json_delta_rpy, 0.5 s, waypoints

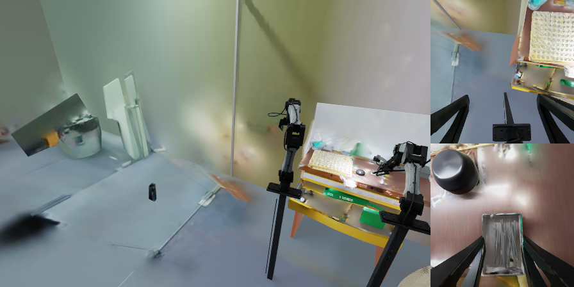R 507 -270 21, 7 49 -87, 98 -21 -4, 53. L 274 359 326, 49 0 -87, 0 -100 0, 98. Camera -1213 213 866, 82 40 -42, 44 -90 0

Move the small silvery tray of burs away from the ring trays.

{"right": {"position": {"x": 2.7, "y": -0.1, "z": 2.1}, "rotation": {"roll": 0.1, "pitch": -1.1, "yaw": 0.0}, "grip": 0.49}}
